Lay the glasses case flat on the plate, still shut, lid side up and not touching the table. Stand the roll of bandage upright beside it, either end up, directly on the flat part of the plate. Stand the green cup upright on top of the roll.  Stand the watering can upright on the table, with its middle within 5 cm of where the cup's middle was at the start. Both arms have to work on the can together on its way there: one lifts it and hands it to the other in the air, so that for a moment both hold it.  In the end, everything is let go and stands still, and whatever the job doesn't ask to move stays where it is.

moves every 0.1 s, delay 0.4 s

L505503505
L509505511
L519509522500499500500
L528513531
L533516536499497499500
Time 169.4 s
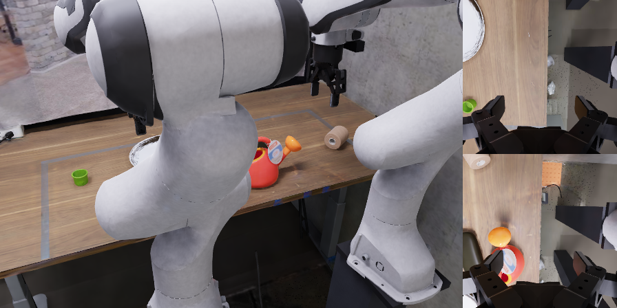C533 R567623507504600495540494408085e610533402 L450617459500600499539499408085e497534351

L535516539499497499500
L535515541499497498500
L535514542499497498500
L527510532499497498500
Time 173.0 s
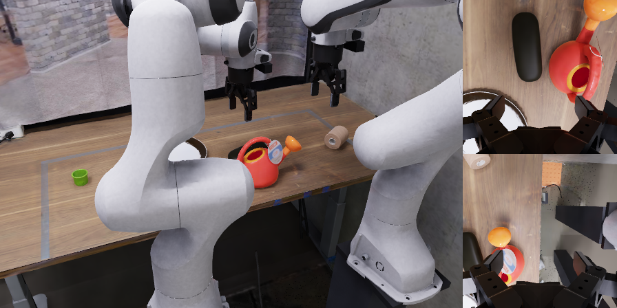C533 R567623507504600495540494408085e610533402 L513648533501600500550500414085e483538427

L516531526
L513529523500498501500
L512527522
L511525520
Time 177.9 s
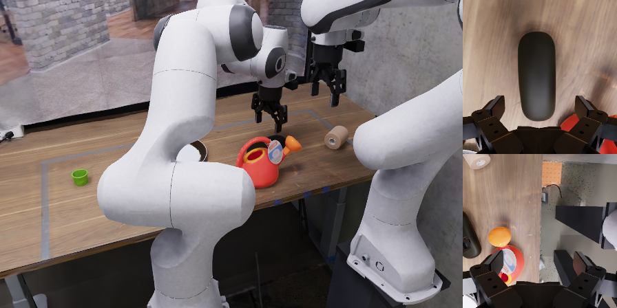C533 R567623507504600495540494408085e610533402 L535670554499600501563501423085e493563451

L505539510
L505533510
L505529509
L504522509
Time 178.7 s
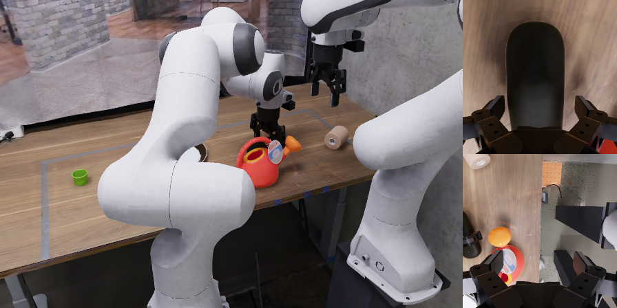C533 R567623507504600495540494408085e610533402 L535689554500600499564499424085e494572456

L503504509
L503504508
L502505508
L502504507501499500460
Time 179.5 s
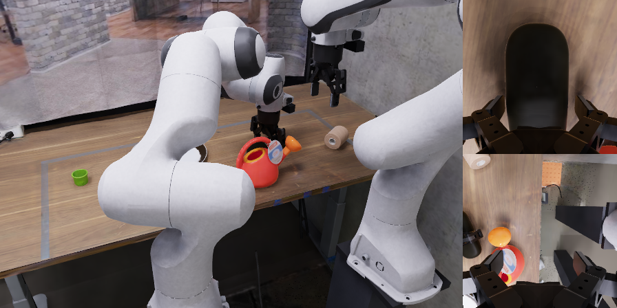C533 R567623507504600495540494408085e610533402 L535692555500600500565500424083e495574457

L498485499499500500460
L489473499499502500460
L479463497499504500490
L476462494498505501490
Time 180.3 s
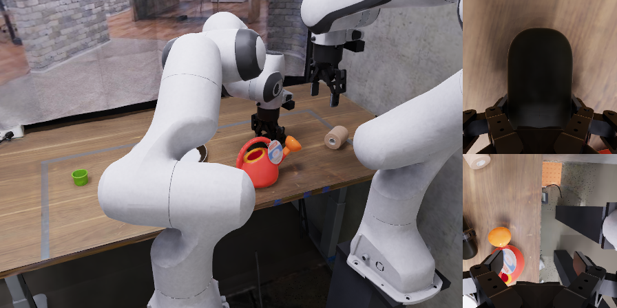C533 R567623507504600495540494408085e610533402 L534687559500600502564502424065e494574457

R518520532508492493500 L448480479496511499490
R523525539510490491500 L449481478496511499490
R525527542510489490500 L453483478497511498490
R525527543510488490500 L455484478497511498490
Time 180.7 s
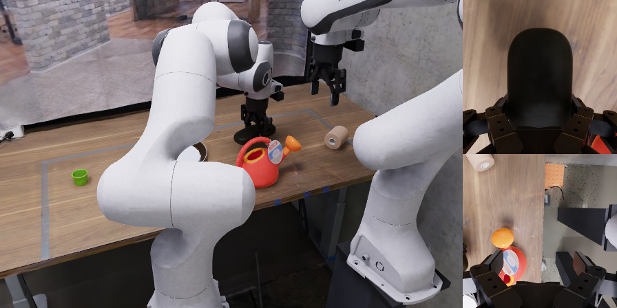C533 R568623510505600499541497409085e609533403 L521681561499600503559503419065e489569456

R525527543509488490500 L457486479497511497490
R519522533507491492500 L469487480498509497490
R519523532507491491500 L469488481498509497490
R519525534508490490500 L468489482499509497490
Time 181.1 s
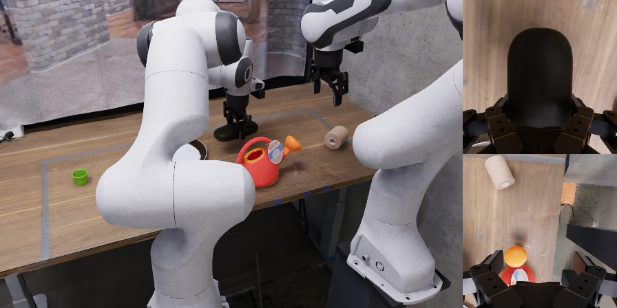C533 R574628522513599511549503413085e606530408 L505679560497600501552502415065e483566454

R520528537509489489500 L464489483499510497490
R516525529506492492500 L471490483499508497490
R514530528506493492500 L468490483499509497490
R513533529507493491500 L467491484499509497490
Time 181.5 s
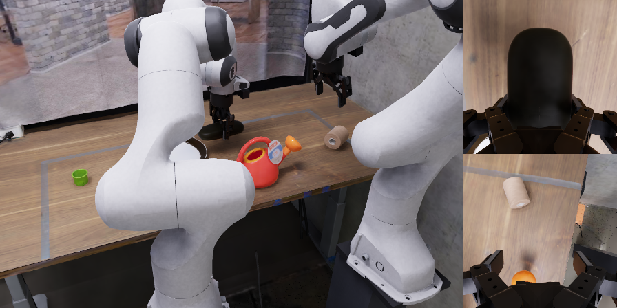C533 R579633533520596521557506418085e602528415 L493678559497600500546502411065e477563452

R514536532509492489500 L463491484499510497490
R510533525506494492500 L471491484499508497490
R508537524506494492500 L469491485499509497490
R507539526507493492500 L468491485499509497490
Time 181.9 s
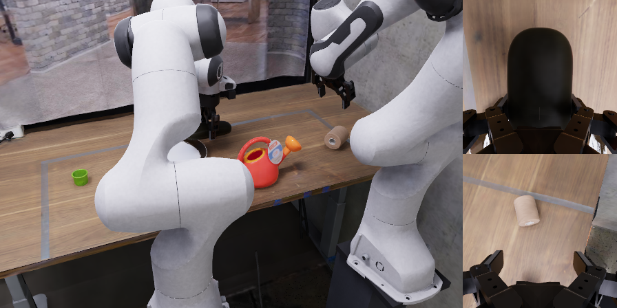C533 R585639542526591531565507424085e598526424 L482678558497600500540501408065e473563451

R508542530508492490500 L465491485499510497490
R505537525506494494500 L472491485499508497490
R502539523505495495500 L473491486500508497490
R500536521505496495500 L476491487500508497490
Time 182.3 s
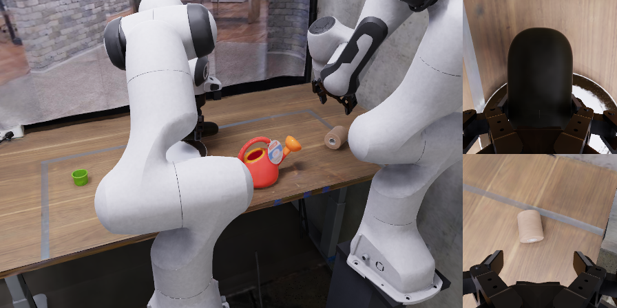C533 R588647547533586539570505429085e595526434 L472678558497600500535501406065e469562451

R500534519505496494500 L479491487500508497490
R501531516504497494500 L482491488499507497490
R501527515504497495500 L485491489499506497490
R500522513503498496500 L489491489500505497490
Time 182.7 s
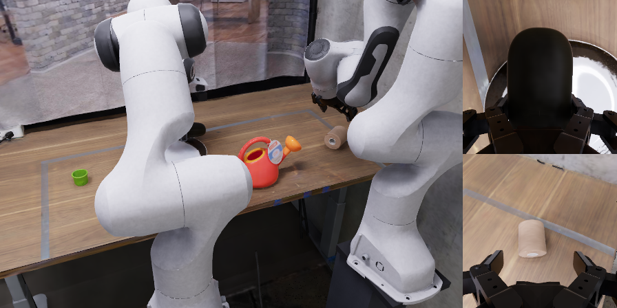C533 R591657554538579549576503435085e594527449 L460678557497600500528501404065e465562450

R500519511503498497500 L492490490500505497490
R499516510503499497500 L494490491500505497490
R499515508503499497500 L495490491500504497490
R499514507503499497500 L495490492500504497490
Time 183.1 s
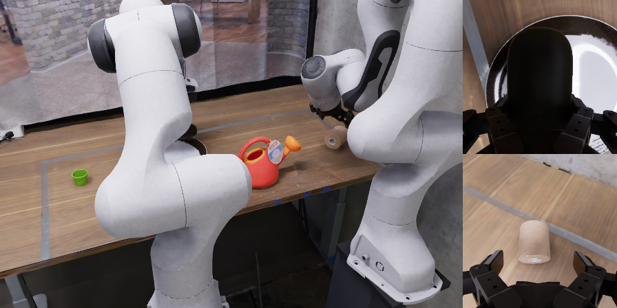C533 R592664556540575553579501438085e594529458 L453678556497600500524500403065e462562449

R498515507503498497500 L495490492500504497490
R498513506502499498500 L497490492500504497490
R497510505 L499490493500503497490
R497507505 L502491493500503497490
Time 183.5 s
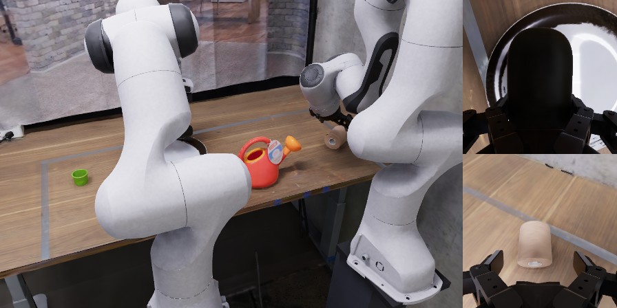C533 R593667558542573555580500439085e594531462 L450678555497600500522500402065e461562449

R497505505 L503491493500502497490
R497504504 L504491493499502497490
R497504503 L504491493499502497490
R497505502 L503491492499502497490
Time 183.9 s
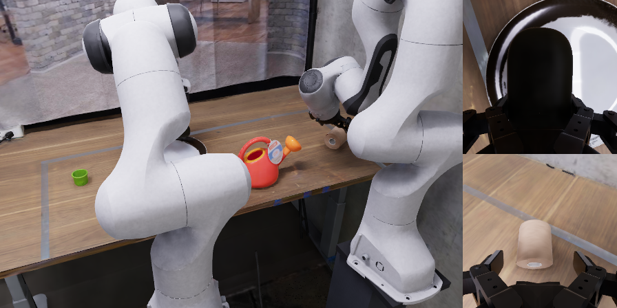C533 R593669559542572556580500440085e594532465 L449678555497600500521500402065e460562448

R498504502 L503493492499501497490
R499503501 L502495491
L502498492
L502500494
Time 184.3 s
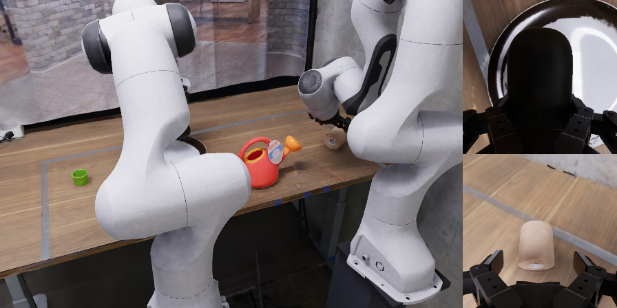C533 R593670559542571556580500440085e594532466 L449677555498600500519501402065e460562448

L502502497
L501502499
hold
L499500502
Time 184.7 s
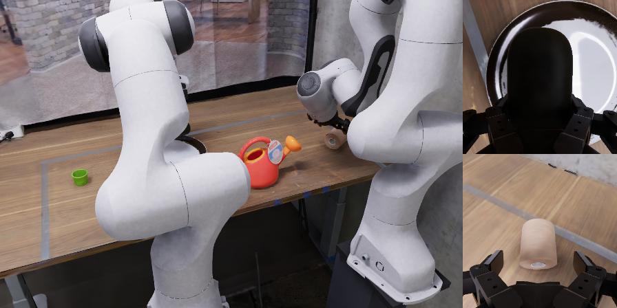C533 R592671560542571556580500440085e594533467 L449675553500600500519500402065e459561447

L499500503
L499500503
L499500503
L499500503
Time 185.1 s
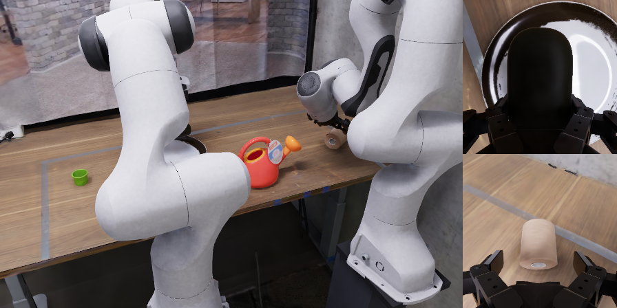C533 R592671560542571556580500440085e594533467 L450675553500600499518499402065e459560446

L499500503
L499500503
L499500503
L499500502
L499501502
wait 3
R503505503 L499508502
R506512506500499499500 L499515504
R511525513 L499526506501500501490
R514538518 L500536508
R514542520 L500536508502501501490
R513545520 L500535507
R511543520 L500531507
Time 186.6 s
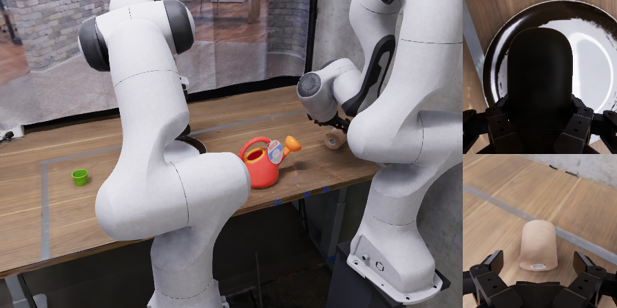C533 R593671560542570558581500441085e594534469 L449676553501600499519499402065e459561447

R507536517 L499523506
R505529514 L499517506500501502490
R503520510 L499510505
R502514507 L499506506
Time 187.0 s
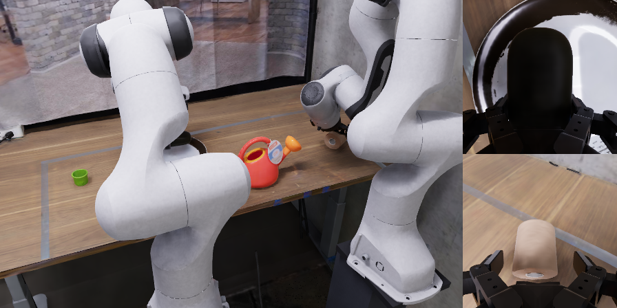C533 R597680564543570558581499441085e595538476 L450686553502600500519500402065e458565449

R501510505 L499504505
R502508504 L499504504
R502508504500500501460 L499504504500502503520
R502508503500500501460 L499504503500502502520
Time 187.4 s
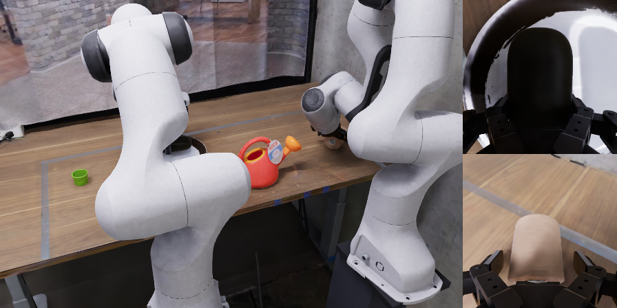C533 R598685567542570557581499441085e596541482 L450689554502600500520500402065e458567451

R501507502499500501460 L499504503500501502520
R500505501499500501460 L499503502500501502514
R498495501499500501460 L499498501500500501506
R497487499499500501460 L499492500
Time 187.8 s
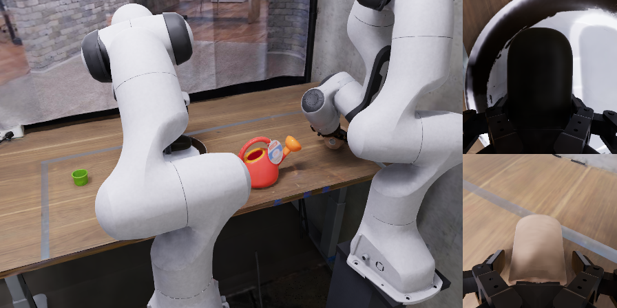C533 R598686568542570558581500441073e596542483 L449689554501600501519500402071e458568451

R485475495495499502460 L499477499
R473462492491499504460 L498464498
R460459489488498505490 L495459492
R451459488488497506490 L492458485
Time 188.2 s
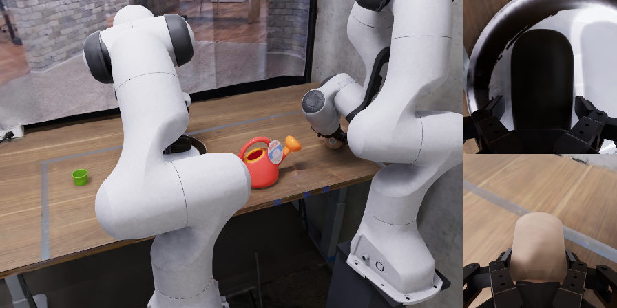C533 R599687568542570558581500441057e596542483 L449690555500600501518501402085e459568451

R447465484487496506490 L490461480
R461476483490496504490 L493472479497500498500
R463481480489496504490 L489479473497500497500
R462484479488496504490 L487484469497501497500
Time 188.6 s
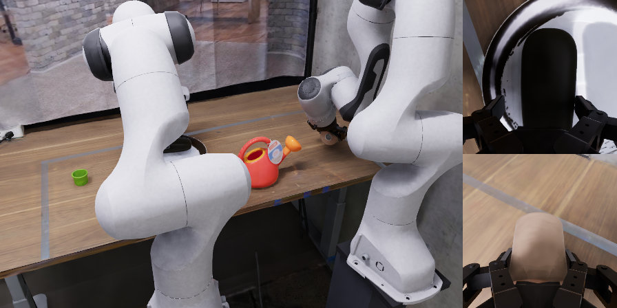C533 R591680568539577550580498440057e595540480 L447682557498600502518503402085e459566450

R456484478486496506490 L483484465498501496500
R464484482489496504490 L488486468498501496500
R462483483490496505490 L487486467498501496500
R461484483489496505490 L487486467499502496500
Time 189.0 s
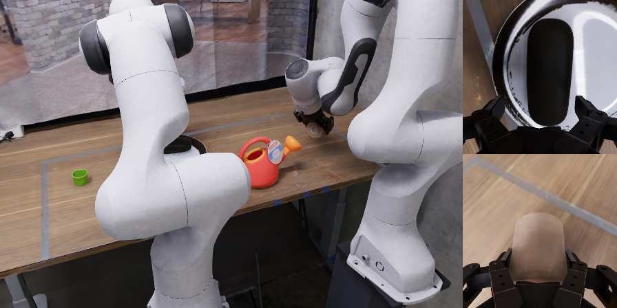C533 R580676566535583543581496441057e593537476 L443676556497600502519503402085e459562448

R456484483487496505490 L486487465499502496500
R466485486490496503490 L490488469499502496500
R464485487490496503490 L488489469500501496500
R463487486489496504490 L487490469500501496500
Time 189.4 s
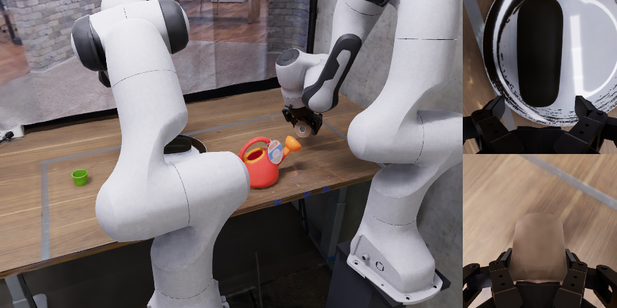C533 R567675561528591531582494443057e591536474 L436674550497600501519501402085e456559444

R457487485487496505490 L485491467500501496500
R465489488490496503490 L490492471501501497500
R463491489489496504490 L488493471501501497500
R460494488488496505490 L487493470501502497500
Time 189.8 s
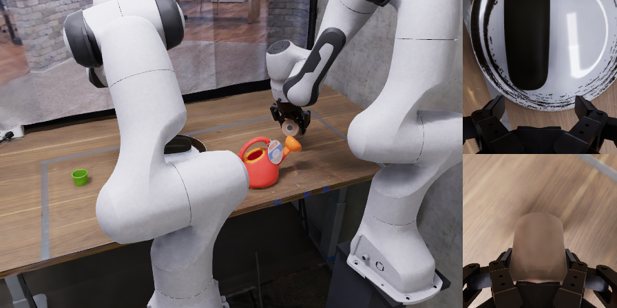C533 R556673558523595522583493444057e589536473 L430672545497600499518500402085e455556441

R453495486485496507490 L484493468501502497500
R461496489488496505490 L488493472501501497500
R459496489488495506490 L487494471501501497500
R457497488487495506490 L486494470501501497500
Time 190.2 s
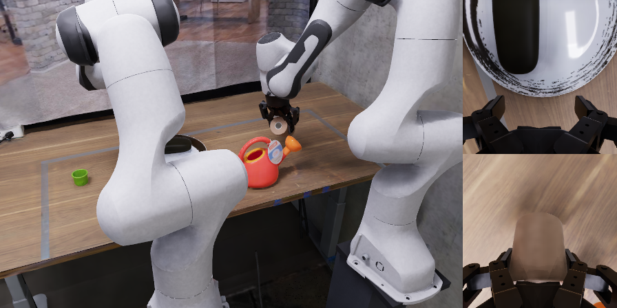C533 R546671555519597515584492446057e588536473 L425672540497600499518500402085e453554438

R451496486485495507490 L484495468500501497500
R460496489488496506490 L489495472501501497500
R457496489488496507490 L488495471501501497500
R455496488487496508490 L487495471501501497500
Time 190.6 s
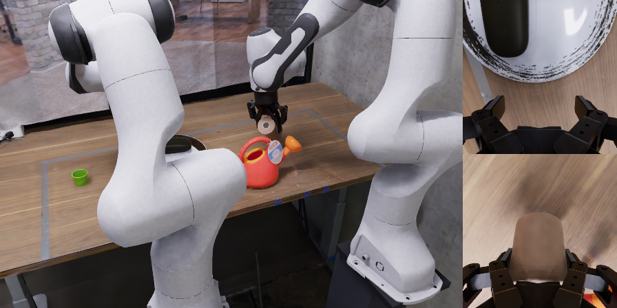C533 R534670552513599503585490449057e586538476 L418672535497600499517500402085e451552435

R449496486485495509490 L485495468501501497500
R458495488488495507490 L489495473501501497500
R455495488488495507490 L488495472501501497500
R453495486487495508490 L487496471501501497500
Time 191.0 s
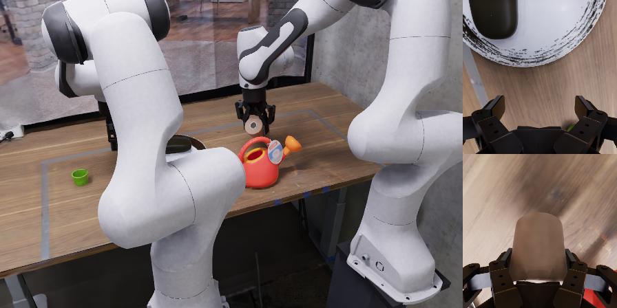C533 R523670550508599493586490450057e585542481 L412672530497600499517499401085e450551433

R447495484485495509490 L485496469501501497500
R456495487488496508490 L490496473501501497500
R454495488488496509490 L489496473501501497500
R452494487487496509490 L488496472502501497500
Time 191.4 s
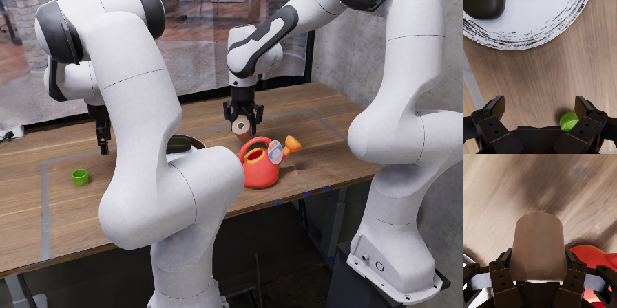C533 R512670547502598482588490453057e583546486 L405673524498600499517499401085e448550431

R447493485485495510490 L486496471502501497500
R456493487488495509490 L490496474502501497500
R453493487488495510490 L490495473501501498500
R451493486487495510490 L490495473
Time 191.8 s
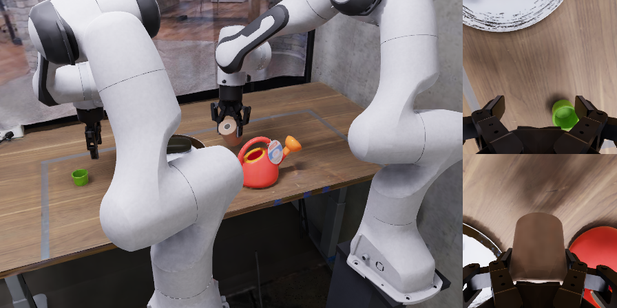C533 R501670544497596472589490455057e580551491 L399673519498600498516499401085e446550429

R445492484486495511490 L488495472501501498500
R454492487488496510490 L492494476502501497500
R452491486488496510490 L495494479502501497500
R450490486487495511490 L499494482502501497500
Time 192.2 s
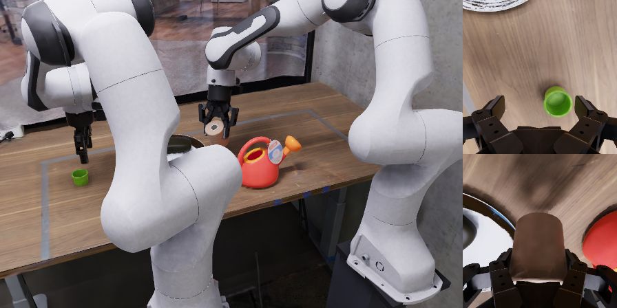C533 R490670541491592463590491457057e577558496 L393674514498600498516499401085e444549427

R444489485486495512490 L501494483502501498500
R453489487488496511490 L504494485502501498500
R454489488489496511490 L507494487
R458489488489496510490 L508494488501501497500
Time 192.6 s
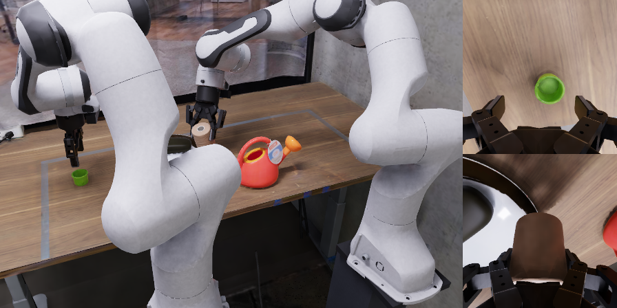C533 R480670539487588454590492458057e574565499 L388674511498600498516499401085e443549426

R460487489490496510490 L509494488501501497500
R462486489491496510490 L509495489501501497500
R465486489492496509490 L509494489
R470486490493496509490 L508495489
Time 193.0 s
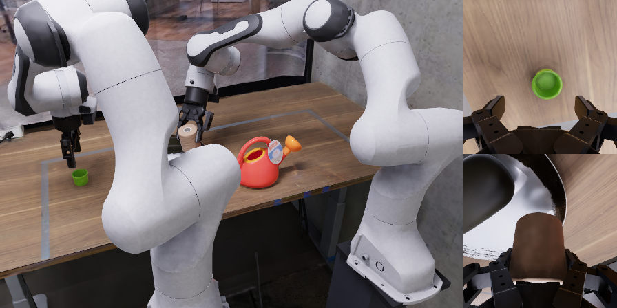C533 R468670536481581445591494460057e568574503 L387674509498600498516499401085e443549425

R473486491494496508490 L506496491
R476485491494496508490 L505498495
R477484491495496508490 L503500499
R478484490495496508490 L502501502
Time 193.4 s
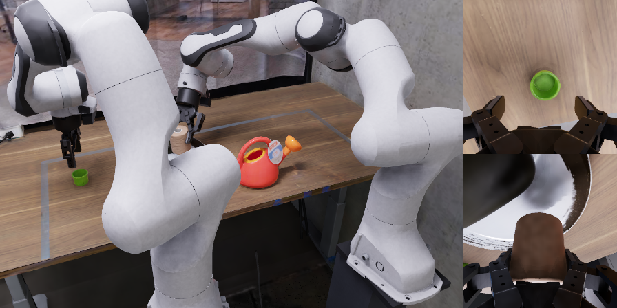C533 R461671534478577440592495460057e565580504 L388673508500600499515499401085e443548424

R478484490495496507490 L500502503
R481484490496496507490 L499502503
R483485491497497506490 L498502503
R485485491497497506490 L498502502
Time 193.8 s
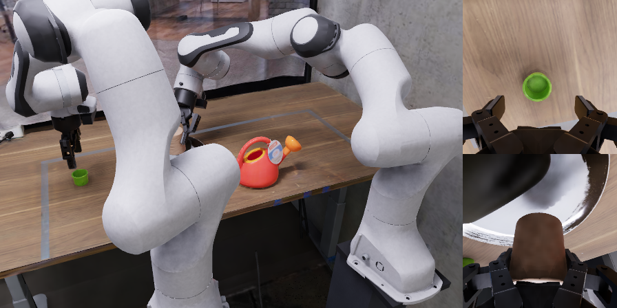C533 R457671534477574437592496461057e562584504 L389672506500600499515499401085e444546422

R487484491497497506490 L498502502
R488484491498497506490 L498502502
R489484491498496505490 L498502502
R491486492499497504490 L499502502
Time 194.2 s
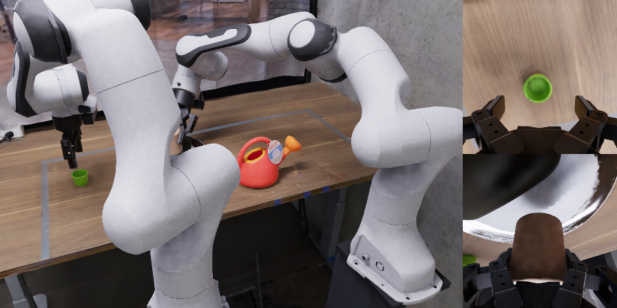C533 R455671534476573436592496461057e561586504 L390672506500600499514499401085e444546422

R494491495499498503490 L499502503
R497496497 L499502503
R501499499 L499502503
R503500500 L499501502
